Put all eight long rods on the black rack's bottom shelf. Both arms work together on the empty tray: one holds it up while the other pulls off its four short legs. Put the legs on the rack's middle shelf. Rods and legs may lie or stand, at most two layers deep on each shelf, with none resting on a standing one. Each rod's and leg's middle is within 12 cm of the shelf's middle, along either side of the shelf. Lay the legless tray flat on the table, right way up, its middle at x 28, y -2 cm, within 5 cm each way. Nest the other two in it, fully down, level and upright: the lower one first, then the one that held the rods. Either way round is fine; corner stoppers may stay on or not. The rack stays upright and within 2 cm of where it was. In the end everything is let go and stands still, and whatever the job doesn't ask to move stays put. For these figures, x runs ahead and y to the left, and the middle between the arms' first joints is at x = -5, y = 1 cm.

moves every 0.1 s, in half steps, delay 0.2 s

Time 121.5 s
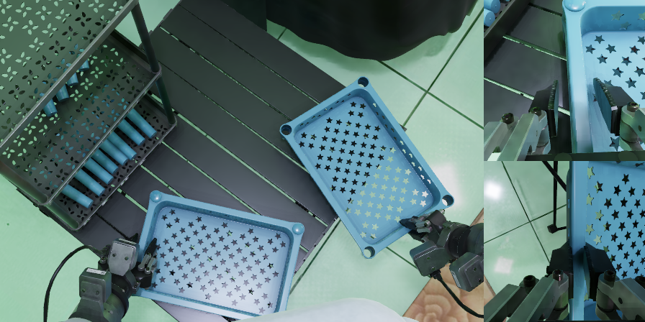C577 R571821294459586530452452573012e649679257 L460827286520576562598491480013e392720184

L498502500500500502487
L498502500500500500487
L500490500
L500478500
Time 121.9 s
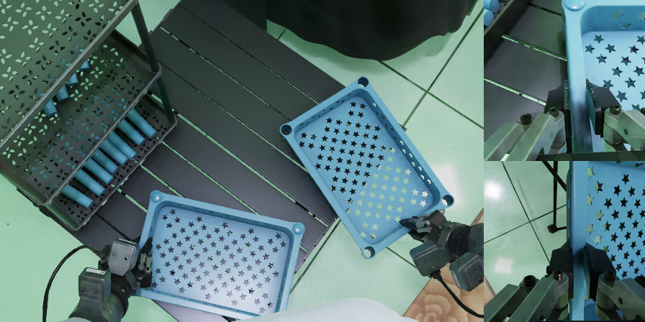C577 R571821294459586530452452573012e649679257 L460827286520576562598491480013e392719184

L499450498500496500490
L499430498500494500490
L494416492502488499490
L488412489502482499490
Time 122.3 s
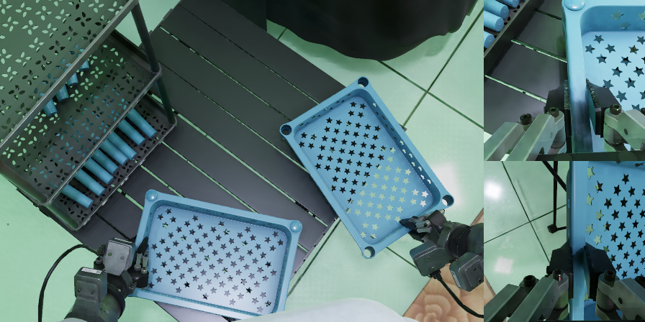C577 R571821294459586530452452573012e649679257 L458820286517577562598492483013e390715184

L485424484500478498490
L486432488502478499490
L490448489502482499490
L494458490500486498490
